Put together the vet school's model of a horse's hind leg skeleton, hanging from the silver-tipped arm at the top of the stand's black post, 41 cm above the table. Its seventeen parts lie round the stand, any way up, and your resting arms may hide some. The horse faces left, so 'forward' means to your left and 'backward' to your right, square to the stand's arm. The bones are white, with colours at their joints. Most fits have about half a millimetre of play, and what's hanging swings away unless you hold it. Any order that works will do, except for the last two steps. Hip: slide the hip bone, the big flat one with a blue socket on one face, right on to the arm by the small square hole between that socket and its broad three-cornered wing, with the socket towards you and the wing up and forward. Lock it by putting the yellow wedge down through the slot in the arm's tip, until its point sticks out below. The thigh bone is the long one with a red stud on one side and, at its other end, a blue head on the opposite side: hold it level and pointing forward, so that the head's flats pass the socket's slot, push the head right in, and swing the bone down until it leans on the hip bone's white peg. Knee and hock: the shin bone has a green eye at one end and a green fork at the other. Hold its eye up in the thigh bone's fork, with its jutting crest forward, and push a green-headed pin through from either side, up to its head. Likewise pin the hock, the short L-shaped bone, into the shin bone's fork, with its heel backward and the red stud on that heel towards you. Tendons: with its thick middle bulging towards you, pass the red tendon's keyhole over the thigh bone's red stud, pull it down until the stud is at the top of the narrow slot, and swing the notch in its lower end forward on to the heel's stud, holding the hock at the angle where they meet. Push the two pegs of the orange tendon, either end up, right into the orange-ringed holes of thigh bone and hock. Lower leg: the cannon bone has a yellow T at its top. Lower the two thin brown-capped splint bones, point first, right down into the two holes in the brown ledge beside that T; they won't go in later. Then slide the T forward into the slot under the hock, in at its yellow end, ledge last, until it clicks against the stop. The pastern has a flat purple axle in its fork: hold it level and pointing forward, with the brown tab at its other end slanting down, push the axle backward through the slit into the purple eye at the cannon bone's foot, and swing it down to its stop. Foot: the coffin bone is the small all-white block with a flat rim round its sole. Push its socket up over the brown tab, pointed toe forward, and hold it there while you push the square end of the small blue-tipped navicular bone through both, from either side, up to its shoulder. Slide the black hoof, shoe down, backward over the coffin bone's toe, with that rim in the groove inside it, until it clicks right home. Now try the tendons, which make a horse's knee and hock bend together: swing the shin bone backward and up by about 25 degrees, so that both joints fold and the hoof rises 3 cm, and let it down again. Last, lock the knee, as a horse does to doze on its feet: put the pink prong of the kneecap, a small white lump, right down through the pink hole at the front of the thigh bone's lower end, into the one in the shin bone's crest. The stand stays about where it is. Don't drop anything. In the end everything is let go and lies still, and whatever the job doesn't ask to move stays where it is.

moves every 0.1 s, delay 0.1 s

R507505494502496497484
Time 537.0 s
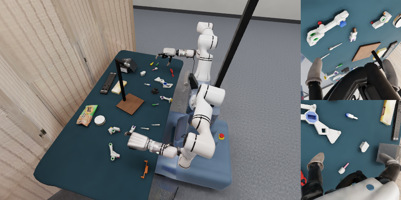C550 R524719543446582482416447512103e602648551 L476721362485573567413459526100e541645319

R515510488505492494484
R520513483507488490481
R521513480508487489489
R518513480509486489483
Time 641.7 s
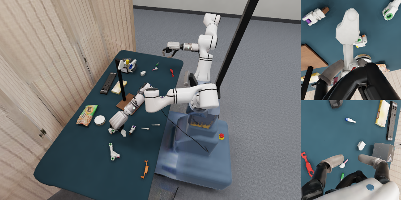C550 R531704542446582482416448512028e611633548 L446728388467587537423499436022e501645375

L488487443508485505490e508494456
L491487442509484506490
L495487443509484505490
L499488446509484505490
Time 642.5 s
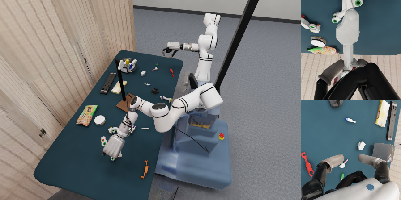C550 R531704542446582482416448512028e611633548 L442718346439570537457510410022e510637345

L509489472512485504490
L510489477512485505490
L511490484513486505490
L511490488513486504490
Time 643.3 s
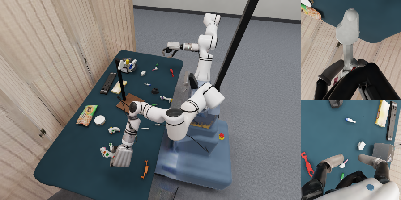C550 R531704542446582482416448512028e611633548 L449710335417548529492541409022e522628333

L508488518516489504490
L508487523516490504490
L508487532516491504490
L507486536516491504490
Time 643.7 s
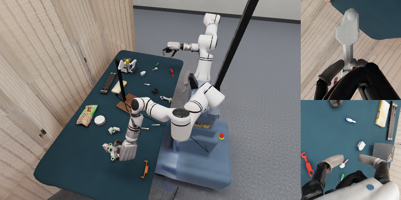C550 R531704542446582482416448512028e611633548 L453705343410537524503560420022e525625330

L507486544517493503490
L506485549517494503490e498502501
L506484554516496503490e495504503
L506484558516497503490
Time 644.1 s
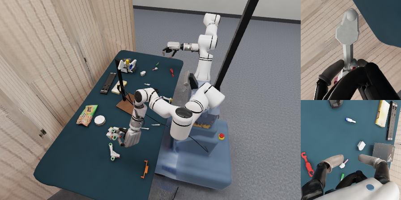C550 R531704542446582482416448512028e611633548 L455699360406526521508577437022e526624331

L506484558515499502490
L506484558514500502490
L506484558513501502490
L507484559513502502490
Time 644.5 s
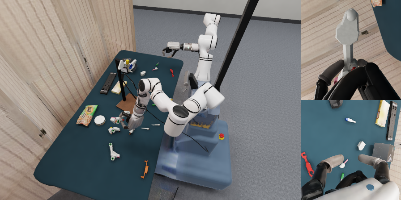C550 R531704542446582482416448512028e611633548 L458692383404519522507589455022e522625334

L508483559512503502490
L509482559512504502490
L510482559512504502490
L510482558511504502490
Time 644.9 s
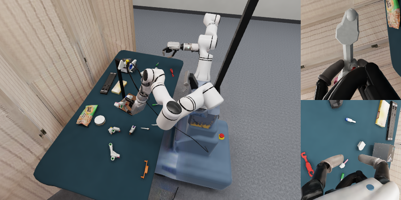C550 R531704542446582482416448512029e611633548 L461686405404512527504595471022e516625340

L512481558511506501490
L513480558511506501490
L514480557511505501490
L515480557510506502490
